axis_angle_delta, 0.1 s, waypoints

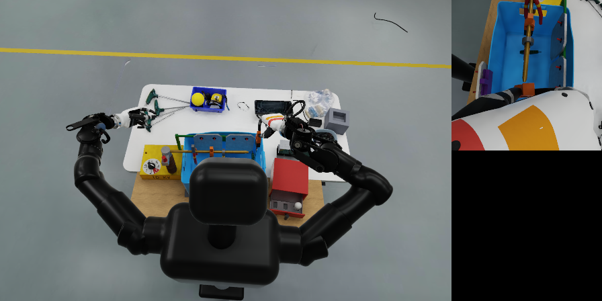R 427 -119 390, -6 59 -80, 99 14 3, 13, tips -40 132 183, -44 170 202, -47 126 145, -65 132 133, -87 137 128. L 532 320 336, 26 -97 -1, 82 22 -53, 29, tips 36 105 197, 39 170 208, 41 119 149, 61 124 139, 84 127 136. Camera -169 -10 1284, 50 2 -87, 6 -100 2

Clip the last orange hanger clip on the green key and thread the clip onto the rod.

right position: -0.4 0.2 -3.9; rotation: -0.31 0.95 0.03 0.4; gripper: 0.0; thumb: 0.0 -0.1 0.0; index: 0.0 0.0 0.0; little: 0.0 0.0 0.0
left position: 0.0 -0.1 0.0; rotation: -0.62 0.64 -0.46 0.1; gripper: 3.6; thumb: 0.0 0.0 0.0; index: 0.0 -0.1 0.0
